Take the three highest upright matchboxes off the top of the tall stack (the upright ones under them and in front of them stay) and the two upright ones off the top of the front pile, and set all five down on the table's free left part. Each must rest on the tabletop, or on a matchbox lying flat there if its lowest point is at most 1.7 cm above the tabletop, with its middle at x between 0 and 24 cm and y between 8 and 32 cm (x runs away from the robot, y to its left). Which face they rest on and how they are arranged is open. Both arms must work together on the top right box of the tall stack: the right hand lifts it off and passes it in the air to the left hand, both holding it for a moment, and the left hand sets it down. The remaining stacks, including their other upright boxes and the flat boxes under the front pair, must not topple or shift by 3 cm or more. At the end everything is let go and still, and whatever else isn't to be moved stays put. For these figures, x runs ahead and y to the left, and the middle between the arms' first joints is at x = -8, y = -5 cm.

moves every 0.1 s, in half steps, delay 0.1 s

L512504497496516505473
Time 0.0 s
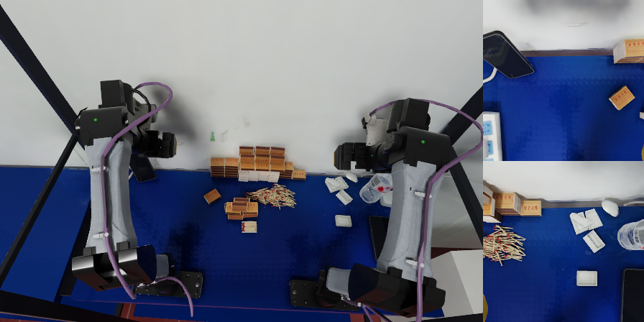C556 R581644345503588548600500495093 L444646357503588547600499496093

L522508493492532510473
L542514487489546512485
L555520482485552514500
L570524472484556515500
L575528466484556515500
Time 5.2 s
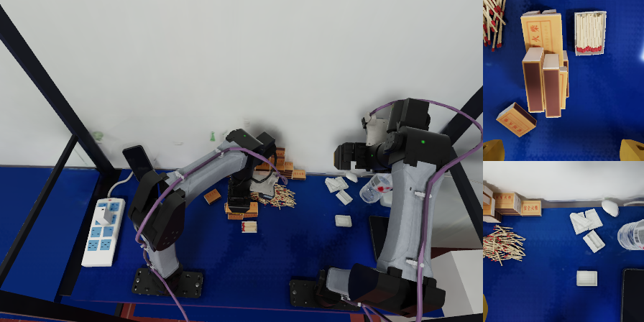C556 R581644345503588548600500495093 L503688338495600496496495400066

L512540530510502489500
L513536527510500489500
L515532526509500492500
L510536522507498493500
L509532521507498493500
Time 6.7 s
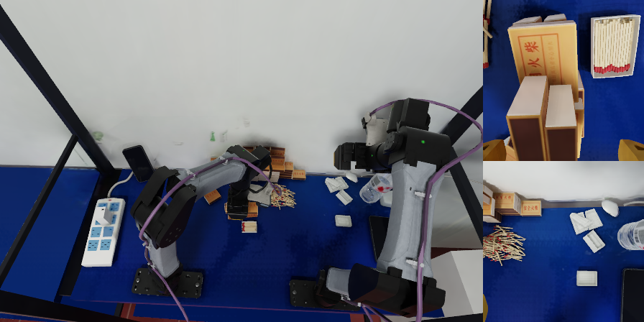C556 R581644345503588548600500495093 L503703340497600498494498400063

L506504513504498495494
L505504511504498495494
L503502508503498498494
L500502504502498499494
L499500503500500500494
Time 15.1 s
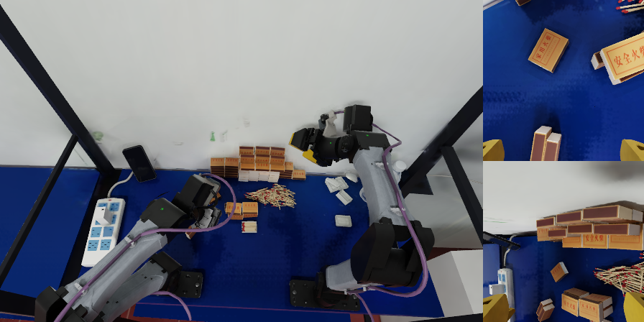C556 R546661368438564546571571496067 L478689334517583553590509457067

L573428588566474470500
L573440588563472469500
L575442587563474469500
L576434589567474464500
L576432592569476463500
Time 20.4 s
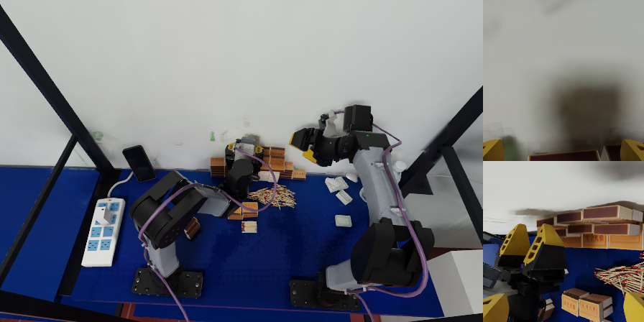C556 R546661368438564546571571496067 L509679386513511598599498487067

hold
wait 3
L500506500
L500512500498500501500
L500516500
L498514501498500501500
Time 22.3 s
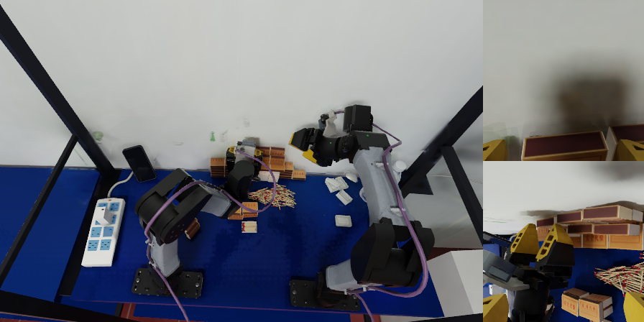C556 R546661368438564546571571496067 L509684386513515598599501487062

L499500498500500500494
L499502498500500500494
L499504498500500500494
L499504498498500501494
L499504498498500501494
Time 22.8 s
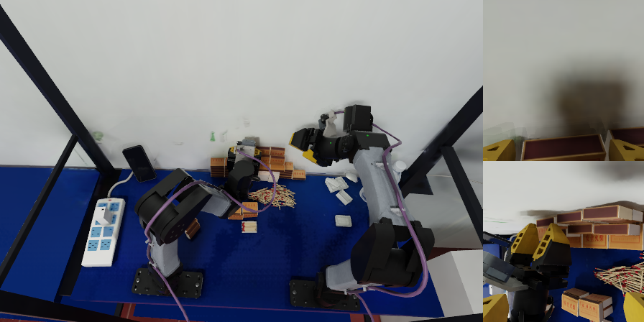C556 R546661368438564546571571496067 L509683386513514598599500487052

L499504498498500501494
L499504498498500501494
L499504498498500501495
L499502498498500501495
L499502498498500501507
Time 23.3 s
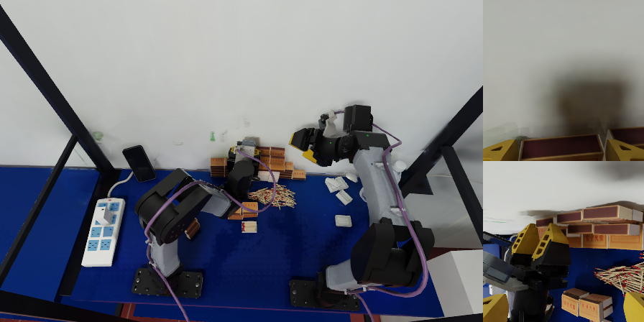C556 R546661368438564546571571496067 L509683386513514598599500487049

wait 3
L499496498500500500500
L499488498502500499500
L499474498505500497500
L498458497507500493500
L494434494512500490500
L493410493518500484500
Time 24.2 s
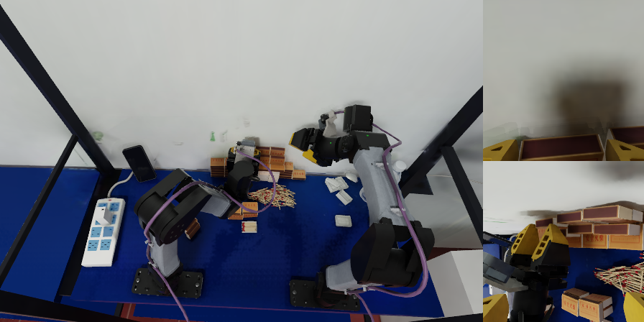C556 R546661368438564546571571496067 L509683386513514598599500487049

L493416474499500487500
L491436453477502493500
L480460432458502498500
L477482420448502500500
L484500441458500501500
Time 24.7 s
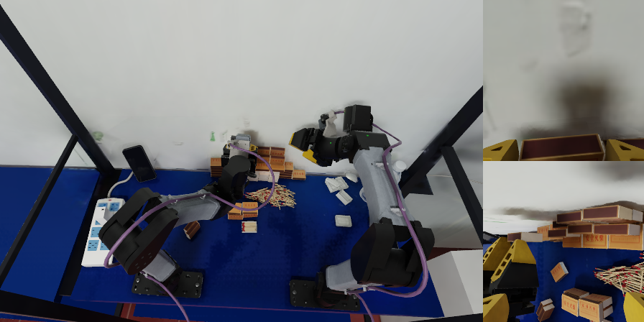C556 R546661368438564546571571496067 L505670379514520597599495486049

L475514442454500503500
L466520436450500504500
L474504448461502499500
L462492448462500496500
L452498448457500496500
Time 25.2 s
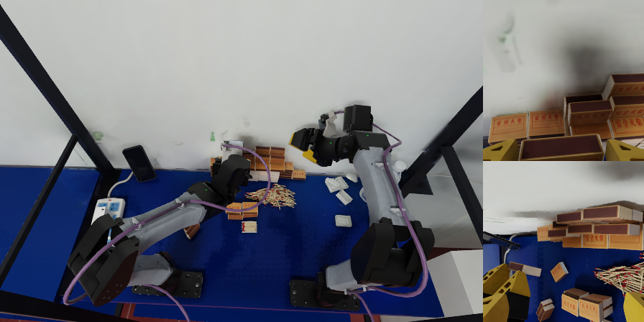C556 R546661368438564546571571496067 L499674367514546587599496486049

L459498458465498497500
L453498456462500496500
L448506455456500498500
L457498466467500497500
L454500465465502497500
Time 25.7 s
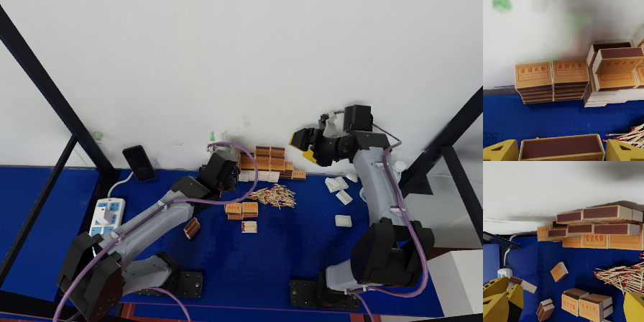C556 R546661368438564546571571496067 L489679360512568572599495488049

L448506464460504497500
L459496474469504496500
L458502475466506498500
L458514475460510500500
L465508482468508499500
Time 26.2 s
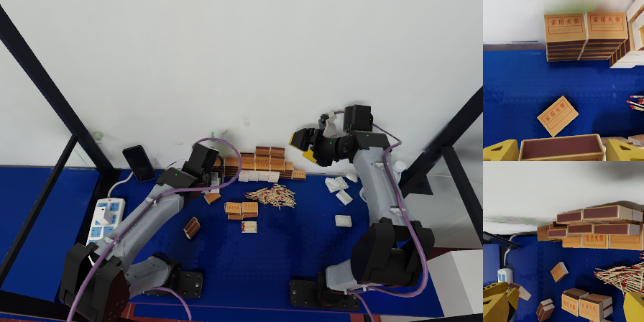C556 R546661368438564546571571496067 L478684355511583554599492493049

L463522483465510501500
L464530481460514500500
L472520490468512502500
L470528491465512501500
L474536488462514500500
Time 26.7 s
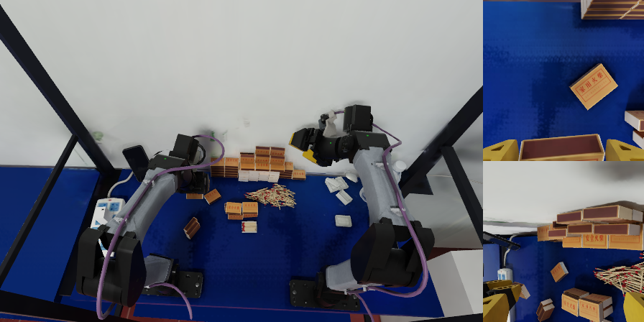C556 R546661368438564546571571496067 L467692352509594531600492495049

L480526494468510499500
L481536493465508501500
L484542494462510500500
L489532498468508499500
L488538493465506501500
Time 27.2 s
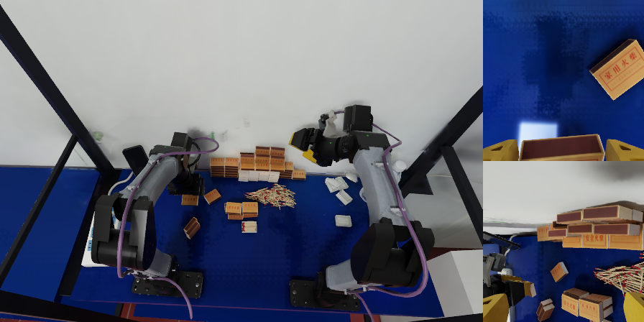C556 R546661368438564546571571496067 L462703352508599509600492494049

L494532494467508500500
L495536496467506500500
L496522493476504499500
L499514491484504498500
L501508494492504498500
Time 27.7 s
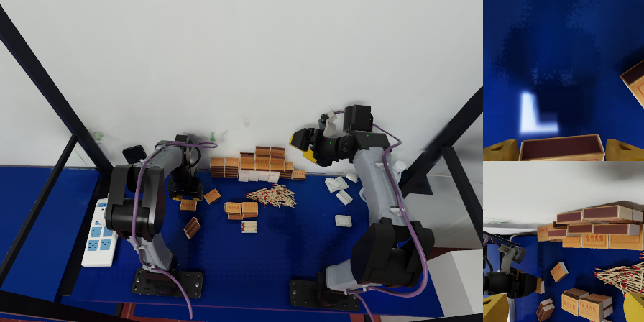C556 R546661368438564546571571496067 L461713351507599491599492493049

L501514494492502498500
L501518497494502499500
L501520497
L501522494
L500522493494502499500
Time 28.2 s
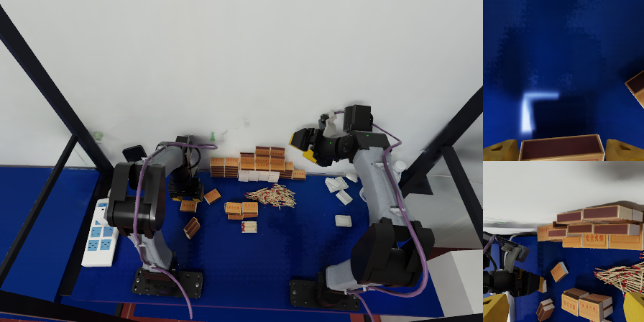C556 R546661368438564546571571496067 L461715352507599490599492492049

L500522493494502499500
L500518493494500499500
L500512493494500499500
L500506493494500499500
L500504493493500497500
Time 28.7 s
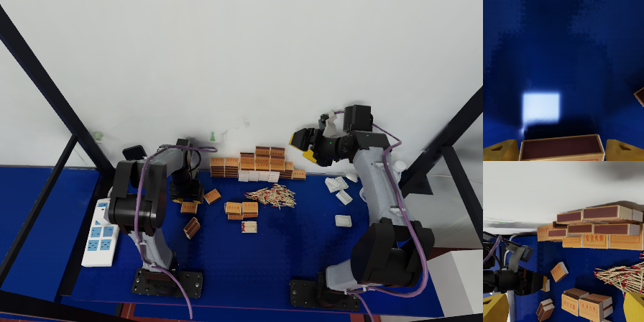C556 R546661368438564546571571496067 L461718352507599490599492492049

L499504491492500498500
L501504490492500498514
L502502492494502499510
L502498492494502499505
L501496494
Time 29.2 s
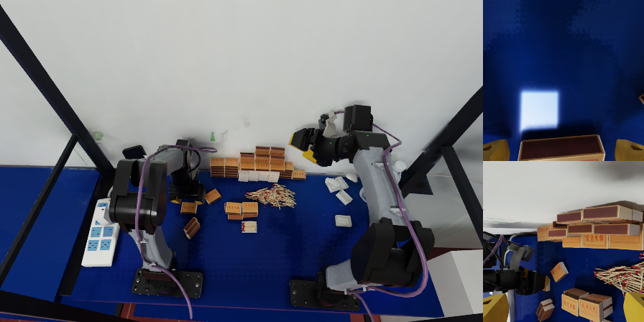C556 R546661368438564546571571496067 L460719352508599489599492493060

L501496494
L501496497
L500496500
L500496504
L500496504
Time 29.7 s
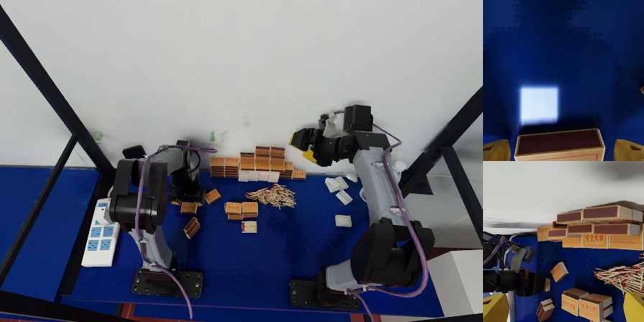C556 R546661368438564546571571496067 L460719350508599486599491492059

L500496504
hold
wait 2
L501486502
L501472502
L503452505519500500500
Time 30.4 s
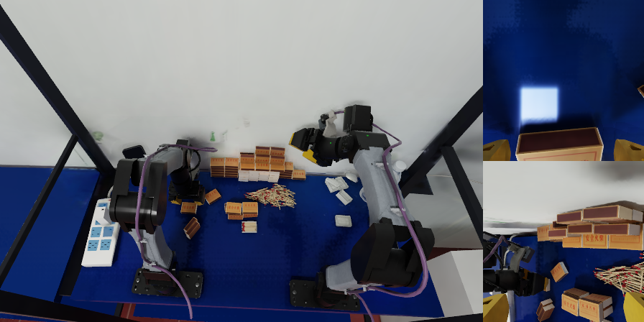C556 R546661368438564546571571496067 L460718351508599486599491492059

L505434504534500497500
L512412504550498496508
L519406504554498496508
L533412510556498495505
L540418517556496495500
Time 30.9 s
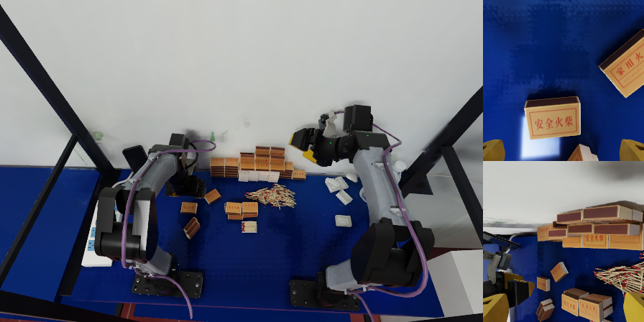C556 R546661368438564546571571496067 L462703351510599509599491489066

L550426518556494495500
L555428526559490495500
L564434530561488494500
L568438535562484493500
L570446538566482491500
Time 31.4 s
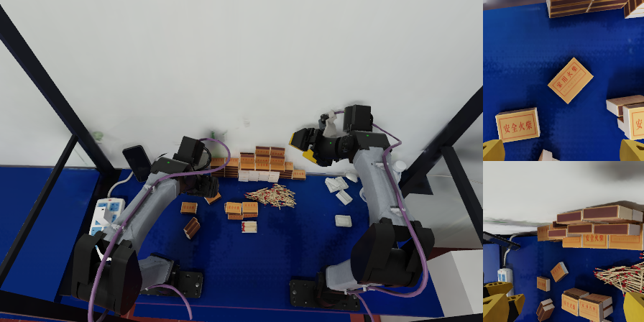C556 R546661368438564546571571496067 L475689351515592537598491481066

L572448542567480490500
L549456542556478490500
L551452546558478487500
L558448546564478485500
L548454538557482485500
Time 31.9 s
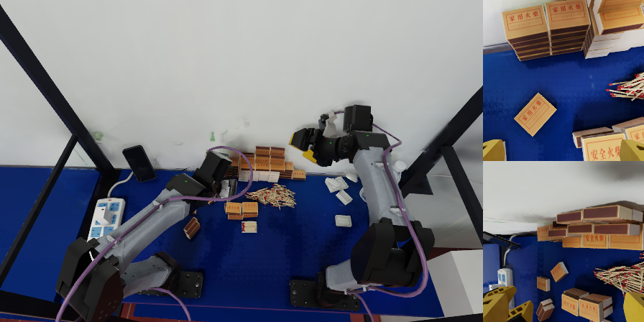C556 R546661368438564546571571496067 L489685352516579559598496478066

L556450540559482481500
L562446545564480481500
L555454538555482482500
L562456537558482479500
L564452540563480476500
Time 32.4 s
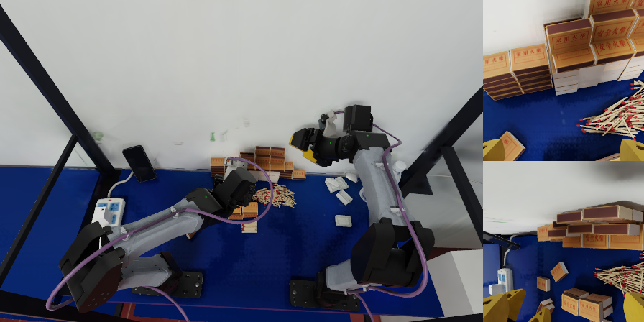C556 R546661368438564546571571496067 L502683354518562576597501476066

L552454536554482477500
L556454540556484476500
L559446548562484474500
L548452538554486477500
L538456544554488477500
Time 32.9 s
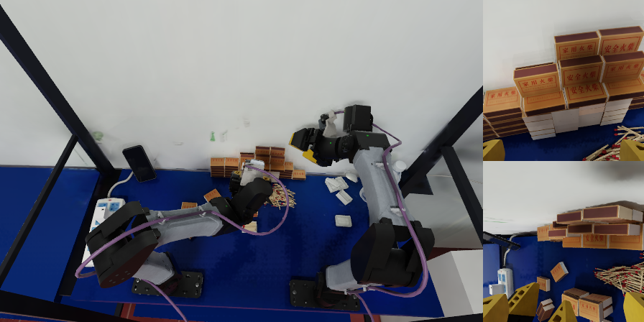C556 R546661368438564546571571496067 L515683359518541589597504478066

L525446553556488473500
L522450557555490474500
L506452539543490477500
L494444535534490476500
L489444531525490477500
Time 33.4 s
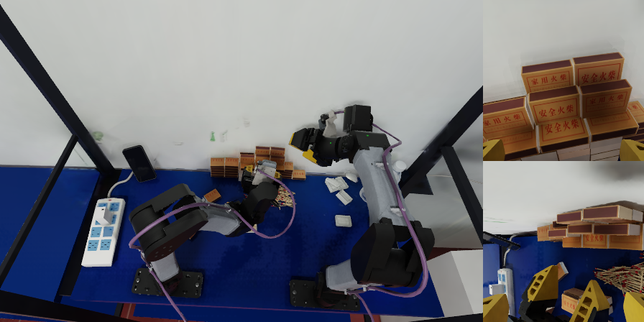C556 R546661368438564546571571496067 L523684367520522595597506478066

L487460532518490479500
L491468530514492481500
L498464527514494481500
L505462526514496481500
L505462523514498481500
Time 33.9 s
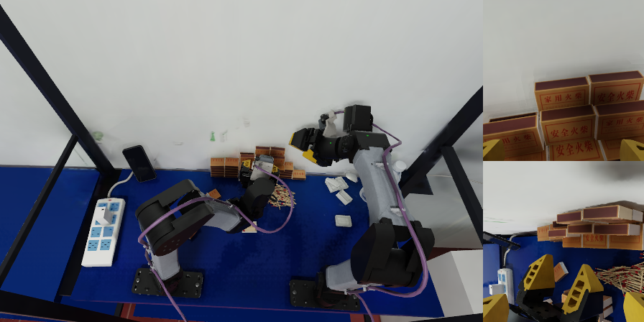C556 R546661368438564546571571496067 L521684372517518597598505482066

L503464524514498481500
L503464519514498481500
L503462515514498481500
L504458509514498481500
L503458508514498481500
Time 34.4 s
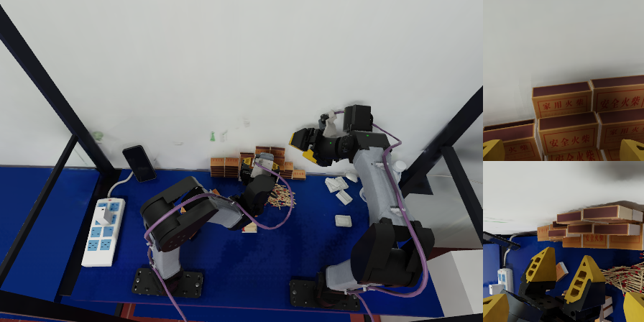C556 R546661368438564546571571496067 L522685374517518597598505482066

L501458509513498482500
L500460507513498482500
L502462506513498482500
L502466503512498485500
L502472503510498489500
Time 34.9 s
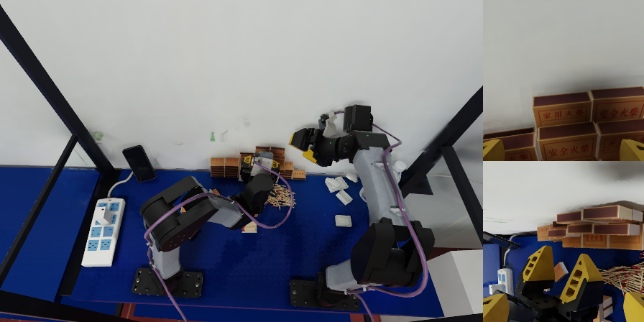C556 R546661368438564546571571496067 L522682375517515597598502482066

L501482502505498492500
L500490500
hold
hold
hold
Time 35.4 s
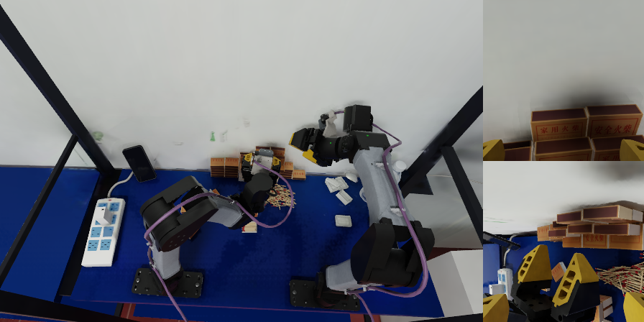C556 R546661368438564546571571496067 L523679375518511598598498482066

L498500516
L500498529
L500500538
L503510534
L507518526496504505500
L509520521494506506500
L509518521494506506500
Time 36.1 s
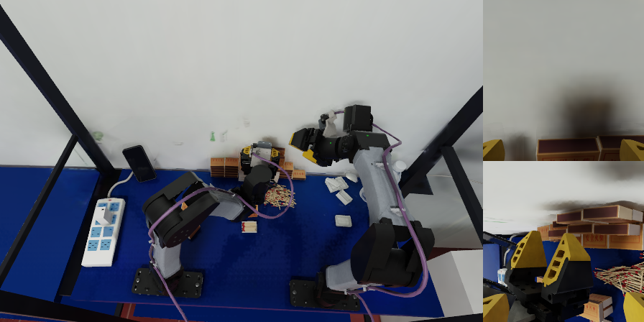C556 R546661368438564546571571496067 L522677382515508599599496486066

L507518519495506508500
L509520518495506508500
L509524513494506509500
L508522509494506509500
L506522506494506509500
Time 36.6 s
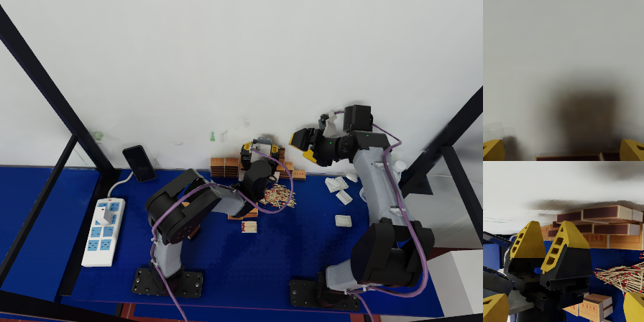C556 R546661368438564546571571496067 L522676385515508599599495485066

L507524503494504509500
L507524503494504509500
L506524501494504509500
L506524501494504509500
L504522502494504509500
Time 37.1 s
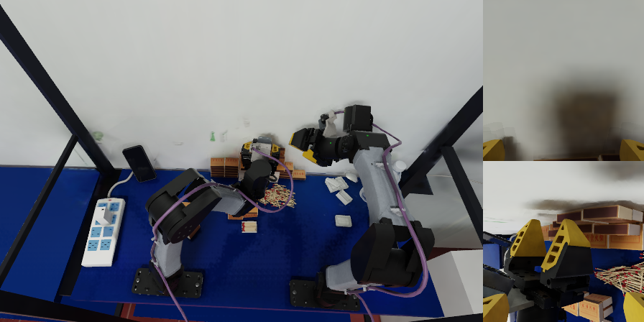C556 R546661368438564546571571496067 L522677385516508598599495484066

L503516501497502507500
L501508502
hold
hold
hold
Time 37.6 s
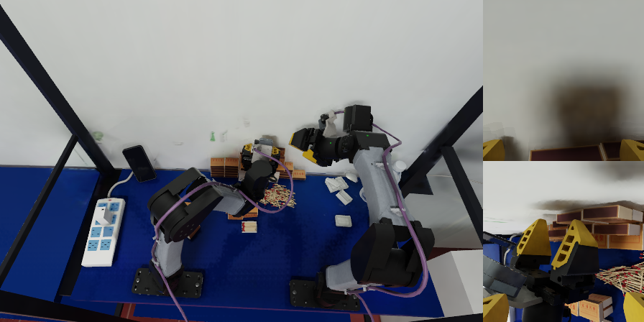C556 R546661368438564546571571496067 L523679385517511598599499483066

hold
L500506500498500501500
L498510501
L499516503497500502500
L499522503
L499522503495500503500
L501522502
L500512500
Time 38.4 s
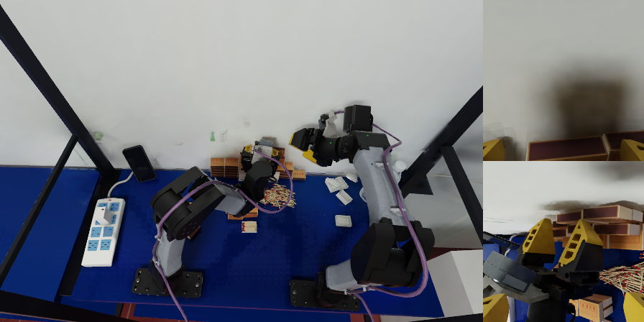C556 R546661368438564546571571496067 L523683386517513598599501483066

L500508500
hold
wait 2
L500502500500500500495
L500502500500500500495
L500502500500500500494
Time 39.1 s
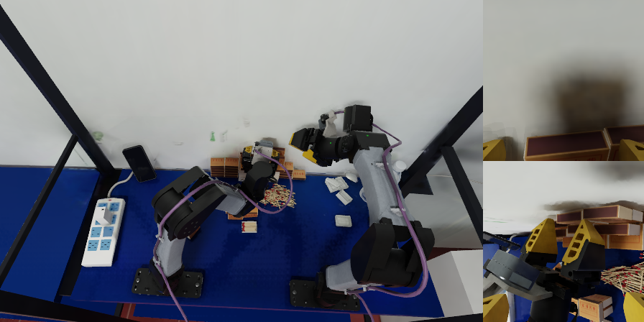C556 R546661368438564546571571496067 L523684386517514598599501483064

L498500501500500500494
L498500501500500500494
L500498500500500500494
L499498498500500500494
L499498498500500500494
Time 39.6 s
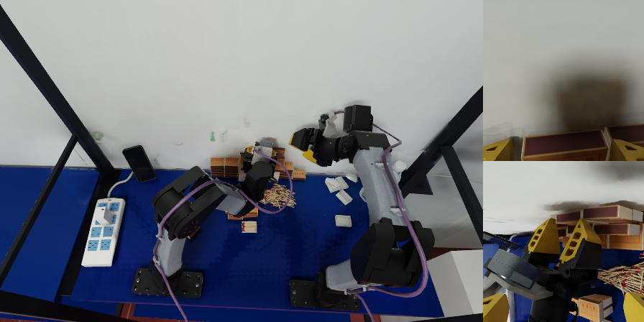C556 R546661368438564546571571496067 L523684386517514598599501483053

L499498498500500500494
L499498498500500500494
L500498500500500500495
L500498500500500500495
L499498498500500500507
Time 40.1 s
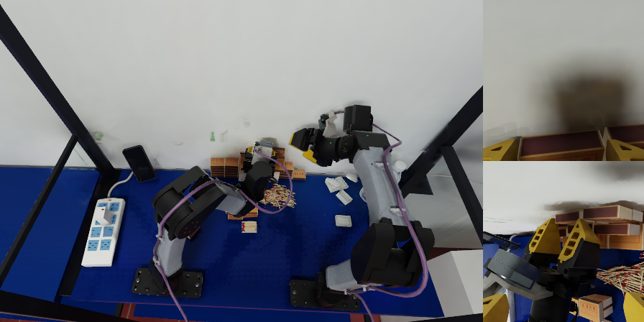C556 R546661368438564546571571496067 L523684386517514598599501483049

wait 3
L499492498501500497500
L499486498502500496500
L499470498506500494500
L498456497506500491500
L495430496510500486500
L493408493515500483500
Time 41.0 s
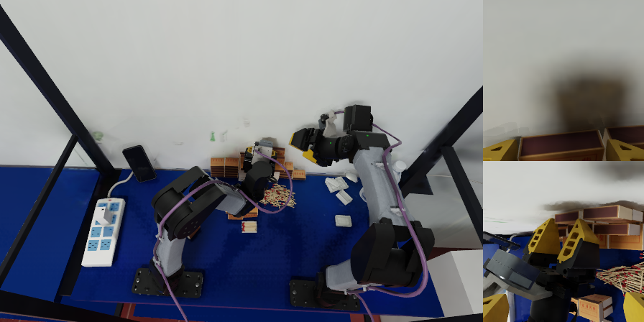C556 R546661368438564546571571496067 L523683386517514598599501483049

L486418466496500486500
L481440441476500492500
L464468426461500499500
L456498417452500502500
L452528429453500509500
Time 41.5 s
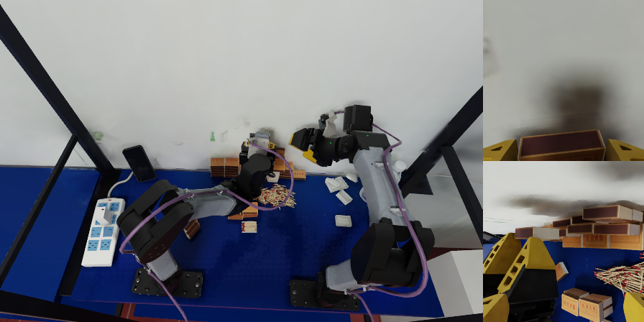C556 R546661368438564546571571496067 L519667379519517597598492482049

R498504501506504491500 L442546432450500511500
R497506499514508481500 L435548432450502511500
R497506499518510476500 L437540438453502509500
R499504503524514475500 L427536442454500506500
R503504512529518472500 L419540448451500505500
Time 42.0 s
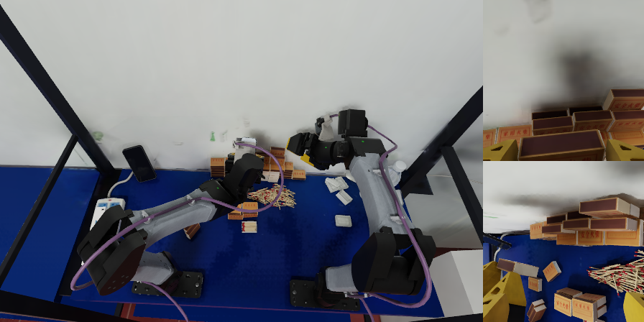C556 R544662365443567548575566498067 L509669367519542589598493483049

R505508516528520473500 L426534452456500505500
R505508518529520472500 L426528455457500504500
R507506522531522471500 L427524457456502502500
R506504520530522473500 L430520462459502503500
R505502523532524472500 L430520462458504501500
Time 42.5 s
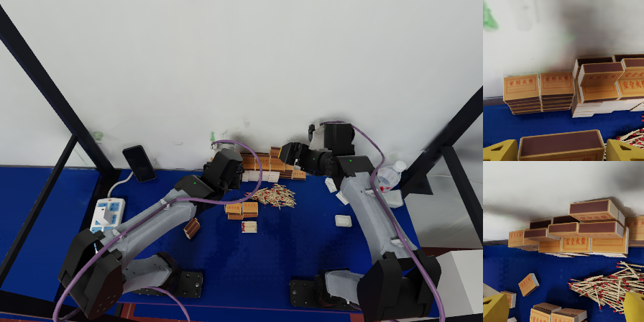C556 R541667363457569559585552502067 L492675361515564575599492487049

R506500525534524471500 L429524460456508502500
R509498525533524474500 L434522464460510504500
R507498526535524473500 L434524464460512504500
R508496528538526473500 L437524465459514503500
R508494528536526475500 L440524470462514503500
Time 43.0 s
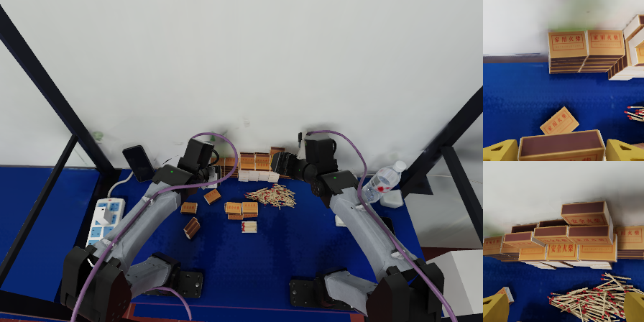C556 R538672362472567569593536503067 L476680358512581557599490493049

R509492530537526476500 L441532471457514504500
R512488533539528475500 L441542471454516503500
R511486531538526478500 L445538474457516504500
R509486532539526475500 L445542474456516502500
R510490534539526472500 L446544475456516502500
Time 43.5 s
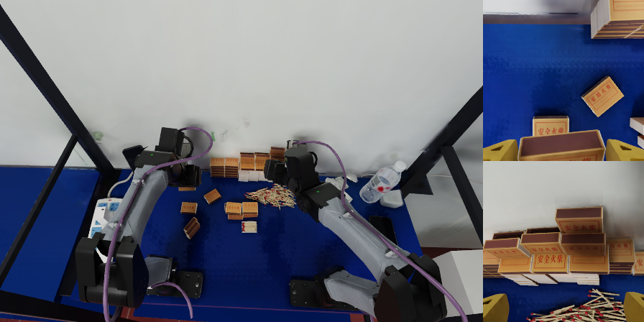C556 R536676363488559580598520500067 L461686356510593536599491495049

R510494534536524475500 L450544477460514500500
R511500536535524473500 L453554475458514501500
R512498537537526472500 L458560475457514499500
R510494534535524473500 L463558476460512500500
R511492536529520482500 L470566476457510499500
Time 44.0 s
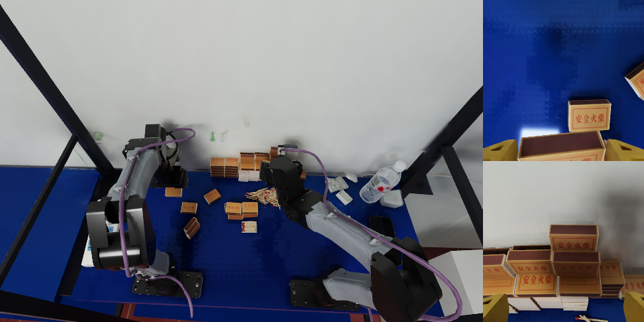C556 R534679367503547588600504495067 L449696355510599513599491494049

R514488536522516490500 L480566477458510501500
R513490535517514496500 L482566479459508503500
R509492525512510497500 L485546476469506503500
R510494522511510498500 L488536477479506504500
R512490523509510499500 L490530480486504504500
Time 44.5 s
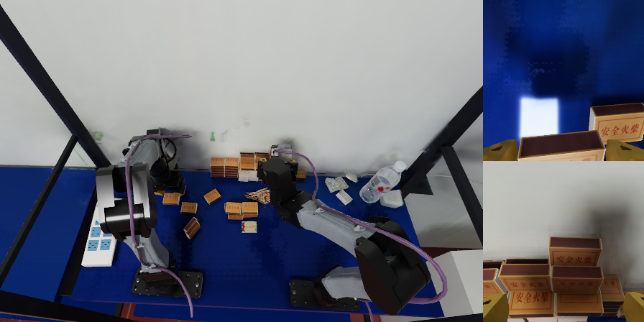C556 R534680370508540591600499492067 L446709355511599493599489493049

R512492523509510499500 L493534481488504503500
R513492525509510499500 L491538479489502502500
R513490525510510501500 L494538475489502502500
R513488525510510501500 L494538473487502501500
R513486525510508501500 L495538474487504501500
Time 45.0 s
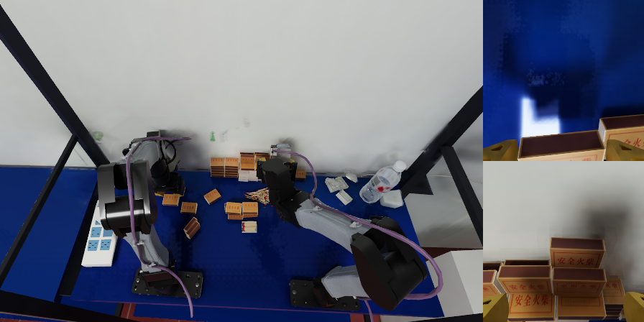C556 R533681371508540591600498492067 L445712356510599494599489493049

R513486525508508502500 L495538474487504501500
R513486525508508502500 L496538472487504501500
R510486522508508502500 L495532470487502501500
R507486522508506502500 L497526469487502501500
R507484522508506502500 L497520469487502501500
